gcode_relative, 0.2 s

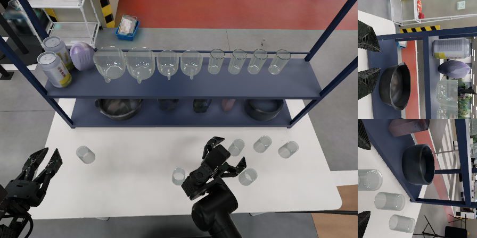R 444 -235 111, 61 -71 -35, -76 -65 -1, 93. L 401 390 205, 96 -13 -26, -14 -99 0, 28. Camera 148 16 849, 49 -5 -87, -3 -100 3

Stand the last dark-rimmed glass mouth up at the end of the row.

T1 G91 G1 X6.0 Y-6.7 Z-26.0 A-3.9 B-3.5 C0.0 S70.4
T2 G91 G1 X0.0 Y0.0 Z0.0 A0.0 B0.0 C0.0 S29.6
